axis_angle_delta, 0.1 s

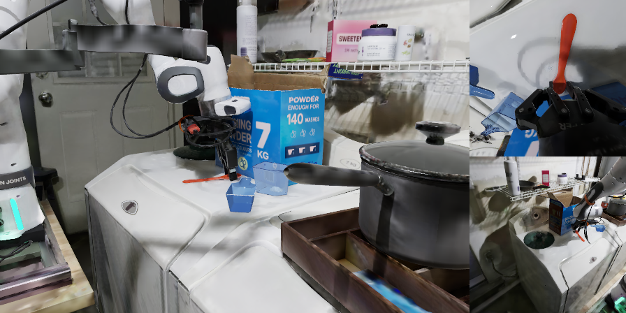R 520 -168 13, 19 -6 -98, 29 96 0, 35. Camera -10 -1000 307, 53 81 -24, 84 -55 0

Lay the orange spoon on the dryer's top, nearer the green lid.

position: -1.6 1.7 3.3; rotation: 0.07 0.10 -0.99 5.0; gripper: 0.0
